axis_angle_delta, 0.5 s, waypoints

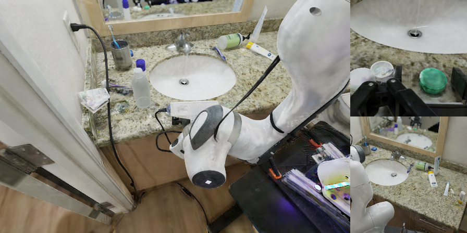R 468 292 12, 80 -44 -41, -48 -88 2, 64. Camera 144 570 509, 51 -34 -79, -52 -86 3

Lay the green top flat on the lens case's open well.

position: -0.4 -0.6 1.2; rotation: 0.25 0.91 0.34 26.7; gripper: 6.4
